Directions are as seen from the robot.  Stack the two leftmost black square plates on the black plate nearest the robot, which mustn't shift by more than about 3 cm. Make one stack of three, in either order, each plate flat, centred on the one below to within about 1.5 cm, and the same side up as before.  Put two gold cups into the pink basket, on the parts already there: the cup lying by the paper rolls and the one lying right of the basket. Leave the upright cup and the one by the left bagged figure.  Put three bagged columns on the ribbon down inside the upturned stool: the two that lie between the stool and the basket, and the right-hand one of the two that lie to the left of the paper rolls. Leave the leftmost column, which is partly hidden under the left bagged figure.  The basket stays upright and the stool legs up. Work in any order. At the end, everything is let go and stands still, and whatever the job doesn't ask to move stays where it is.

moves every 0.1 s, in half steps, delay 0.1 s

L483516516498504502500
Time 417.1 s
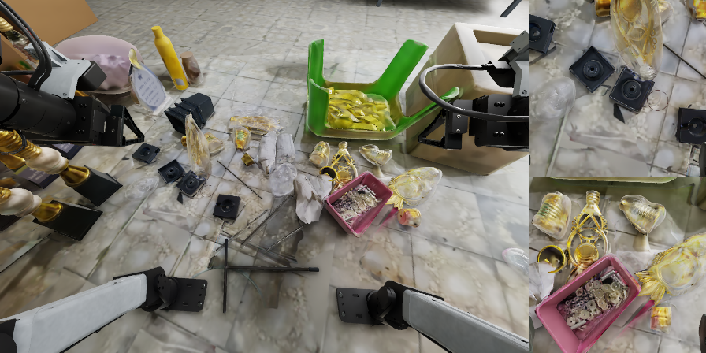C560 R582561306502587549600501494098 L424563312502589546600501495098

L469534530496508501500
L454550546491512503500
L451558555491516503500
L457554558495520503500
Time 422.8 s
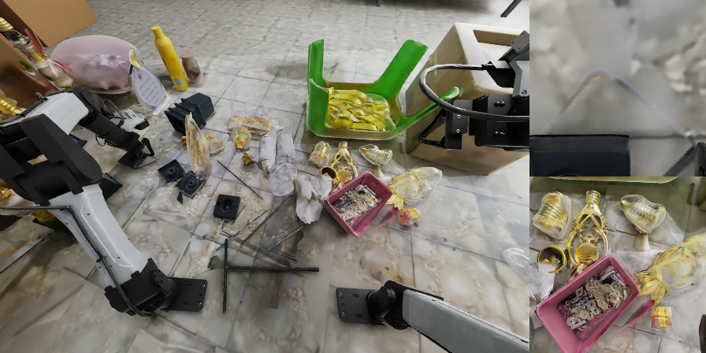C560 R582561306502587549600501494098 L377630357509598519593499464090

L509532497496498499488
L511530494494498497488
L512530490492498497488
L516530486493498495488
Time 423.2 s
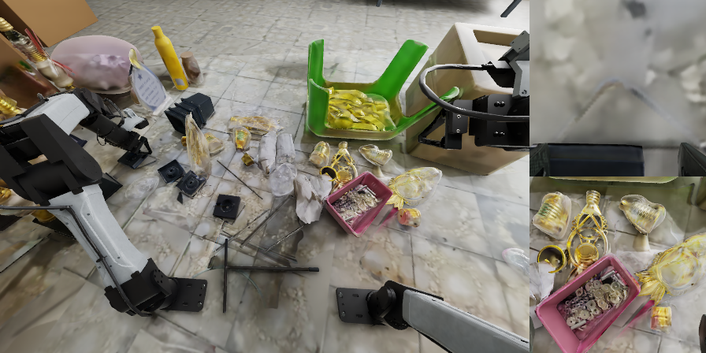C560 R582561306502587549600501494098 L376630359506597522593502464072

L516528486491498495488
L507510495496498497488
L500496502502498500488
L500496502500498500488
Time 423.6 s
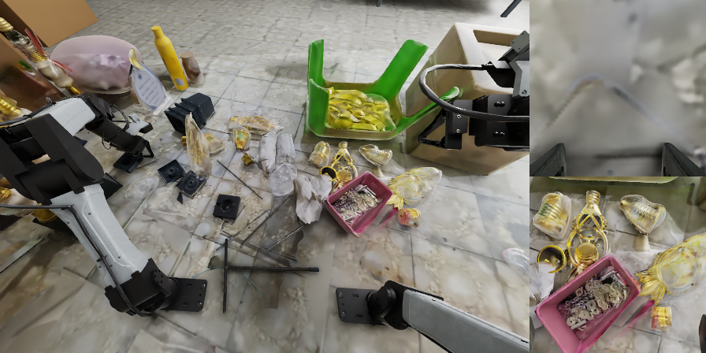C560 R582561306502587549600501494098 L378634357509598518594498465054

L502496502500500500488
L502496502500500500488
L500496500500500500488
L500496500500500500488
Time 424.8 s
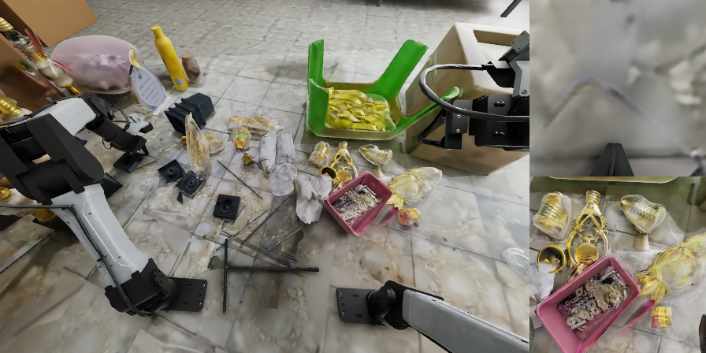C560 R582561306502587549600501494098 L379634357509598518594498465000

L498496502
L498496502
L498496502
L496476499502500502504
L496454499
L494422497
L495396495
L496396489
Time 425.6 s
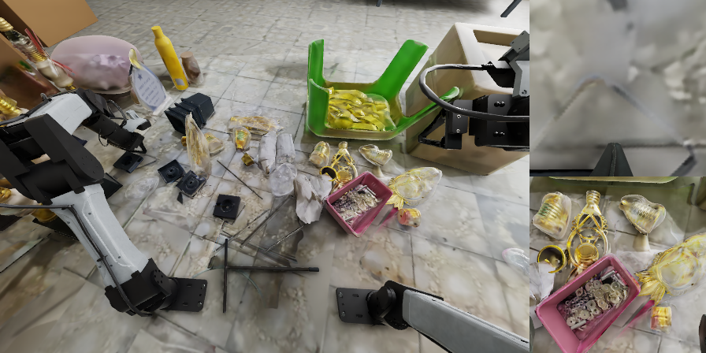C560 R582561306502587549600501494098 L378629358509598519594498465000

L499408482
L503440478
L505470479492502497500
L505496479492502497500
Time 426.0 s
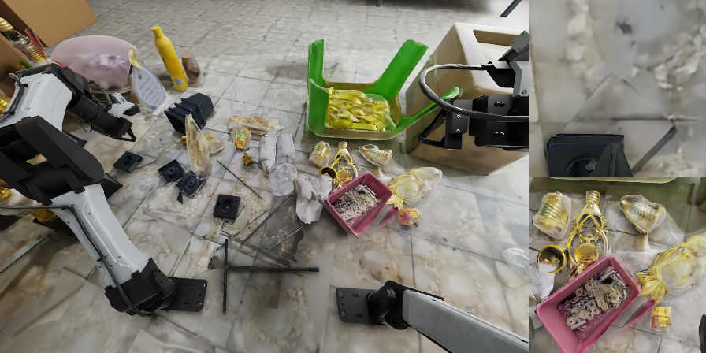C560 R582561306502587549600501494098 L378616359507597522594501465000

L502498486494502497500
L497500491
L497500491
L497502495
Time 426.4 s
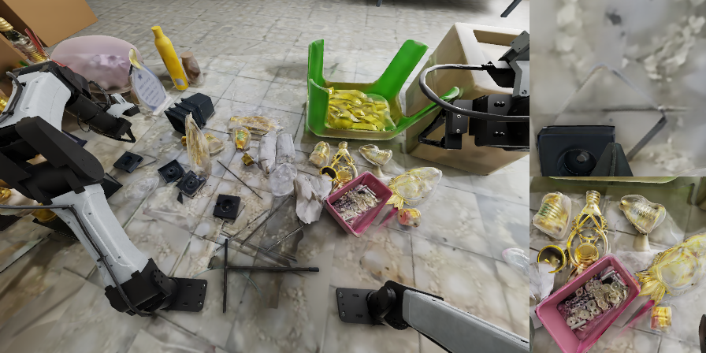C560 R582561306502587549600501494098 L379615357509598519594499465000

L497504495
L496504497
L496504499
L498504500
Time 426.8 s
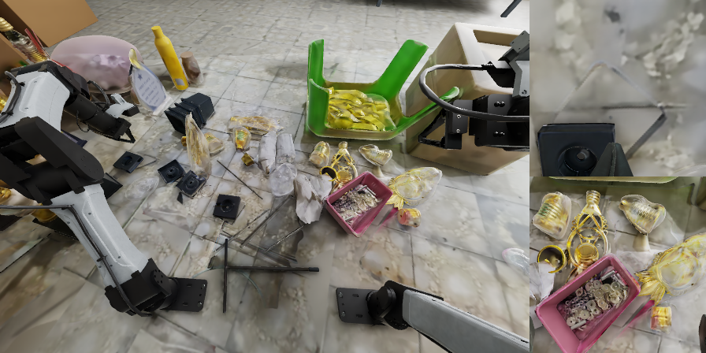C560 R582561306502587549600501494098 L378615356509598519593498465000

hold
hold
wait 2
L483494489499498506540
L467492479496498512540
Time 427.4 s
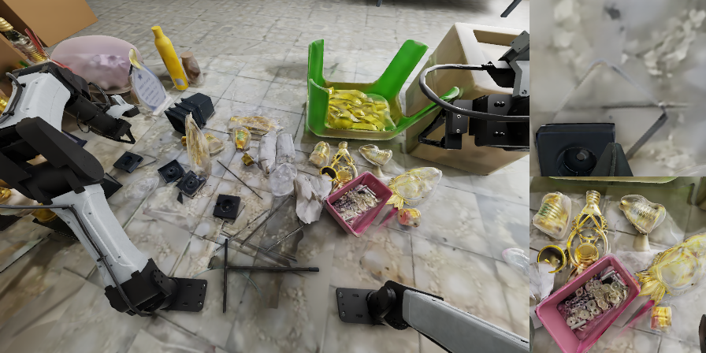C560 R582561306502587549600501494098 L378615356509598518593498465008

L454490469494498515540
L447488463491498519540
L451484464491500521540
L459482467491500519531
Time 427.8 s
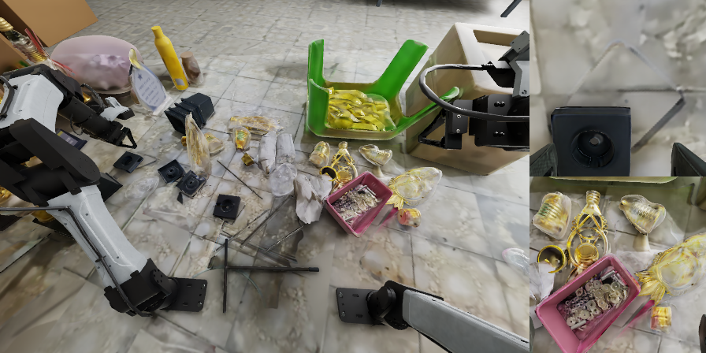C560 R582561306502587549600501494098 L373616353506598516594500466074

L473482476494500515515
L477480478494500513506
L477478478496500514500
L475478478496500514500
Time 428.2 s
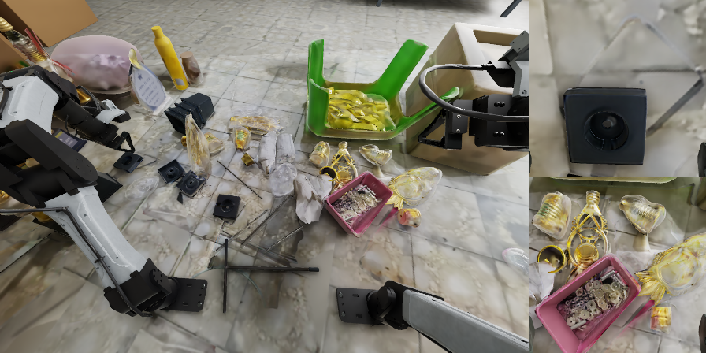C560 R582561306502587549600501494098 L369616351502599514594503465097

L475476478496500514500
L475476478496498514500
L475474478496500514500
L481474481496500514500
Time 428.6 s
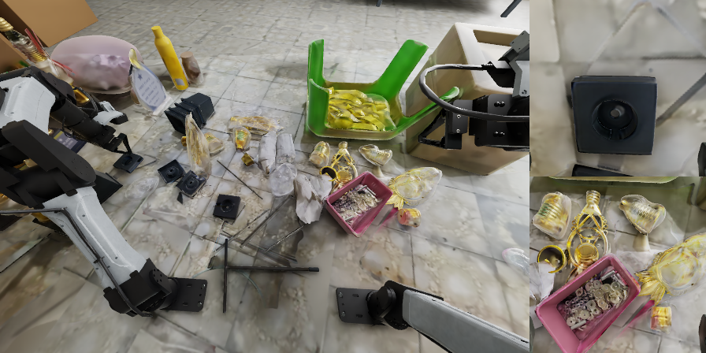C560 R582561306502587549600501494098 L367616349499599512594505465097

L484474483498500512500
L490474488498498510500
L492474489498498510500
L492474489500498510500
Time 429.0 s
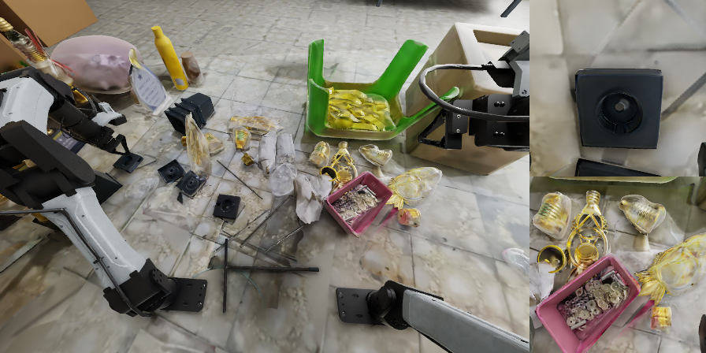C560 R582561306502587549600501494098 L366616348498599511593506465097

L491474491500498510500
L493474491501498508500
L492472499503500507500
L496478499
L498488502
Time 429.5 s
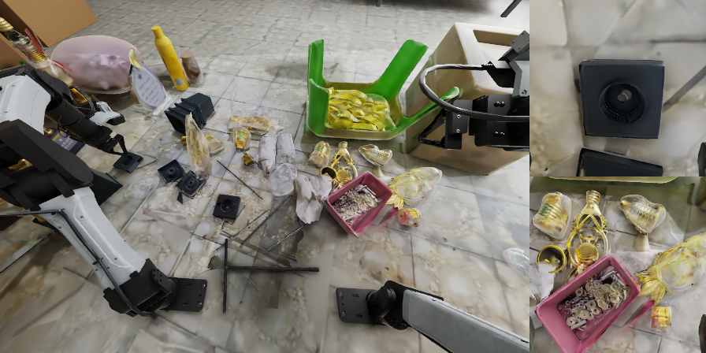C560 R582561306502587549600501494098 L365614347495599510593508465097

L500492502
L500494502
L500494502
hold
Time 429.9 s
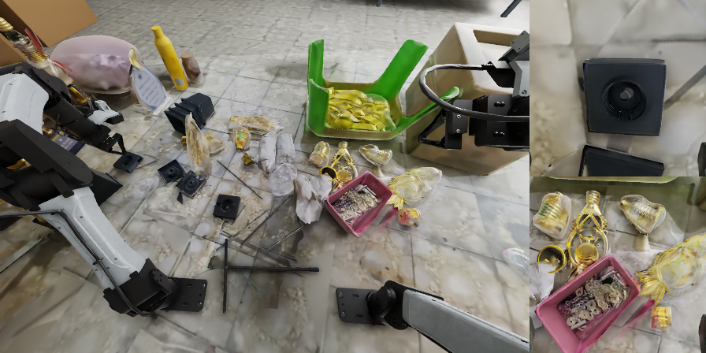C560 R582561306502587549600501494098 L365613347495599511593509465097

hold
L500504500
L500504500
L500504500
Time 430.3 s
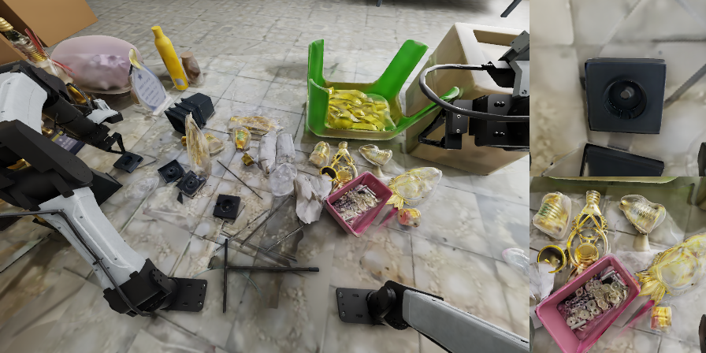C560 R582561306502587549600501494098 L365612347494599511593509465097

L500504500
L500504500
L500504500
L500504500
L500528500498500500500
L500552500494500497500
L500570500493500495500
L497574506493500495500
L497584506491500495500
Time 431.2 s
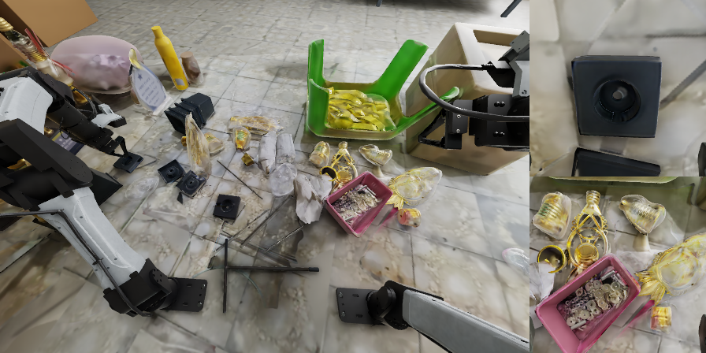C560 R582561306502587549600501494098 L365616346496600508593507465097

L497598504487500492500
L500614500481500489500
L502618498480500487500
L500590500485500492494
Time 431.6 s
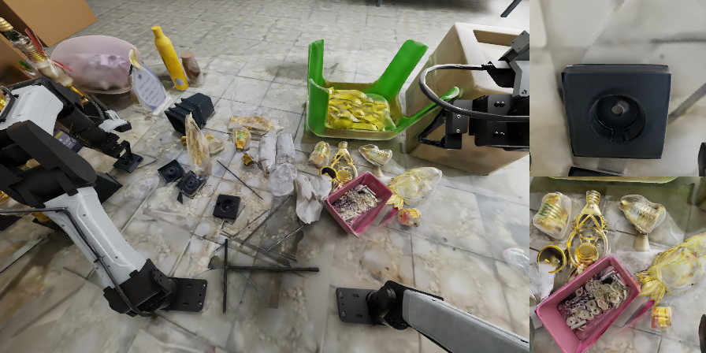C560 R582561306502587549600501494098 L365624346499600505594503465097

L500556500491500495494
L502534498494500497488
L502530500496500497488
L503532496495500495488
